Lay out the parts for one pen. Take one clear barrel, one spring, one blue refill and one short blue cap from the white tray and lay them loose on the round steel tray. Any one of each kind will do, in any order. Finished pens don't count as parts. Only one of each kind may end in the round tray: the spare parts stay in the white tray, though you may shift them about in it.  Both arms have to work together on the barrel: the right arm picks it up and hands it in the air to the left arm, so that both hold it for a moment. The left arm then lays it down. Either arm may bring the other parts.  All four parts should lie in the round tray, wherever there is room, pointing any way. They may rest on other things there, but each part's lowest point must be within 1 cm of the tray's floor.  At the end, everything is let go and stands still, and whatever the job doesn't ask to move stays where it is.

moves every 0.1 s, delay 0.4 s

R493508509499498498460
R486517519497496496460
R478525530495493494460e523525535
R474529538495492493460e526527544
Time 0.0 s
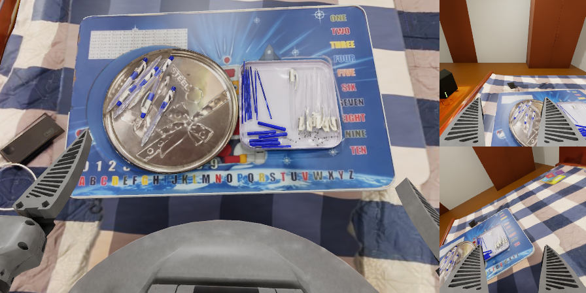C571 R569625273504563578586537466119e544594138 L440611294505536593600499496119e428584130

R474530541495491492468
R475530542495491492491
R474529543495492492500
R474529543496492492500
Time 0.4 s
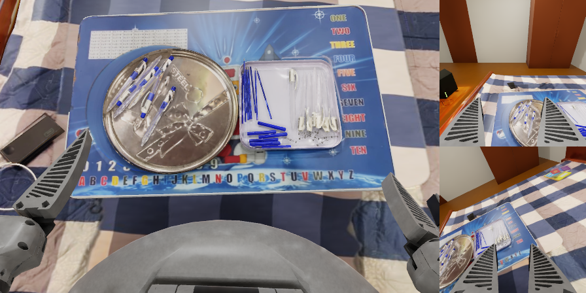C571 R561635282502568573591529471043e547600149 L440611294505536593600499496119e428584130

R474529542496492492500e501509551
R475530541495492492500
R475529541495492492500
R476528541495492492500
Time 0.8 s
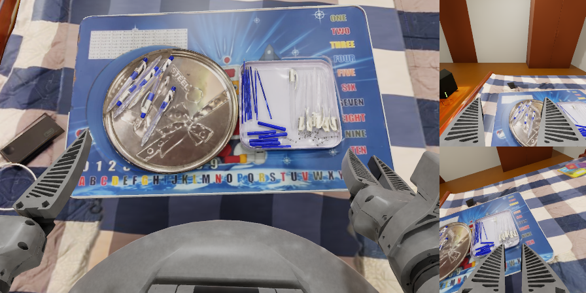C571 R549649298501574567596517480033e550607168 L440611294505536593600499496119e428584130

R479523536496493494500
R482518532497494495500
R488513523498496496500
R492508517498498497500
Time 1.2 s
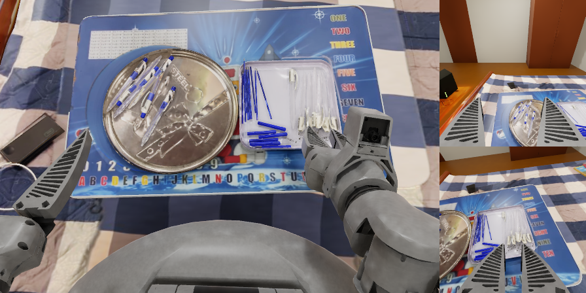C571 R539662313501579561599506490033e550609186 L440611294505536593600499496119e428584130

R497503510
R498500505
R500500501
hold
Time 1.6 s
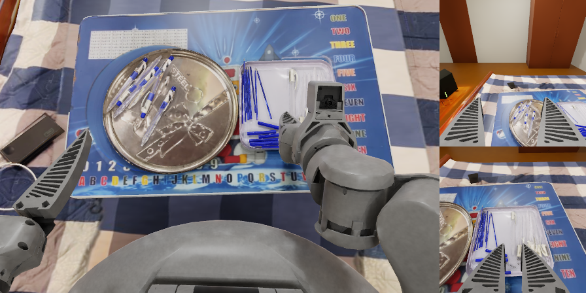C571 R533669322502582557600500496033e550608198 L440611294505536593600499496119e428584130

hold
R500508506500499500484
R500516511500500500484
R503518514501501500493
R502517514
